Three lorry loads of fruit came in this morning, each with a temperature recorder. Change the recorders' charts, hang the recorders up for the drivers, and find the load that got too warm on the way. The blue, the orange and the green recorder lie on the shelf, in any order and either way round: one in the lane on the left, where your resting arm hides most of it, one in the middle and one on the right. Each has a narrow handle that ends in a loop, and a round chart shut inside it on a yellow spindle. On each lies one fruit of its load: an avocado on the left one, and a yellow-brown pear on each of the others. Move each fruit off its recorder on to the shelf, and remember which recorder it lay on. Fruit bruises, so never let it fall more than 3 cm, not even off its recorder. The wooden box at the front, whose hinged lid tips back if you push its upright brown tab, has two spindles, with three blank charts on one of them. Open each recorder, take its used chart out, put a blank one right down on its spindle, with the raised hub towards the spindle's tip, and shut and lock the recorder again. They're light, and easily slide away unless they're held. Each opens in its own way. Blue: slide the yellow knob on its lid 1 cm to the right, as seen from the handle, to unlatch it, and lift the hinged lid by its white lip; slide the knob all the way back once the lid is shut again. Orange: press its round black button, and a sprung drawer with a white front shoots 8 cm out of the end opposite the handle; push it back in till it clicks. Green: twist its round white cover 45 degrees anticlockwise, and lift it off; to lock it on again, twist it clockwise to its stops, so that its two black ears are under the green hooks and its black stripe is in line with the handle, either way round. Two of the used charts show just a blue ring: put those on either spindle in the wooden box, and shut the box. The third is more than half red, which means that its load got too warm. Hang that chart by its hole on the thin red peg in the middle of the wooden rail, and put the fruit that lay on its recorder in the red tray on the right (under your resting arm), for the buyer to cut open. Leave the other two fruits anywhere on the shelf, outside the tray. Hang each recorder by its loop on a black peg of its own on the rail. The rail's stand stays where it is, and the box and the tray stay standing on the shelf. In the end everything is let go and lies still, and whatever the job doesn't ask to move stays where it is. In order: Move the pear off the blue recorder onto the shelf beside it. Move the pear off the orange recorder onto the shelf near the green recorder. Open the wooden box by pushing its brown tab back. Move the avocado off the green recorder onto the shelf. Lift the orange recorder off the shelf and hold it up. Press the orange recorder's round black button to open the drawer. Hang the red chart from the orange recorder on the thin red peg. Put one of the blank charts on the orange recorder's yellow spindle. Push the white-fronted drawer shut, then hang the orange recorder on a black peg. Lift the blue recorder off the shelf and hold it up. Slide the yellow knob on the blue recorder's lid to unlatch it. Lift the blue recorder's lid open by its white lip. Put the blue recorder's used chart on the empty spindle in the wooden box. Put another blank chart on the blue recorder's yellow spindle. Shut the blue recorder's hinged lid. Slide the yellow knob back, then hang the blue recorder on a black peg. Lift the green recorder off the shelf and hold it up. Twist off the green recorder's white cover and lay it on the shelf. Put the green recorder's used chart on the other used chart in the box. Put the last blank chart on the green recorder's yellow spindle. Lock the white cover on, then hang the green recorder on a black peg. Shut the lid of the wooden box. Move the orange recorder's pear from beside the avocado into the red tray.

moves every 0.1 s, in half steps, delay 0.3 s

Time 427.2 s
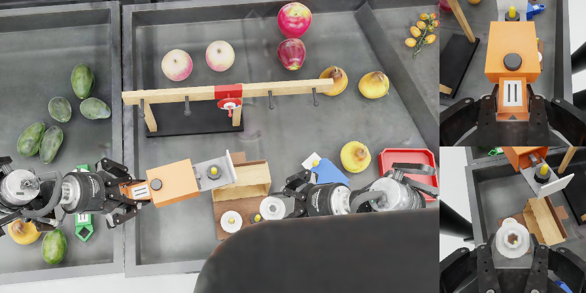C571 R527711292440580508514501599052e619637261 L465713303563576516472503596039e400616261

R529460564502494494500 L565494523502512498490
R521466570502492494500 L567494523500512498490
R517468573502492494500e479450547 L566494525500512498490
R507480543e485456535 L541496515502508500490
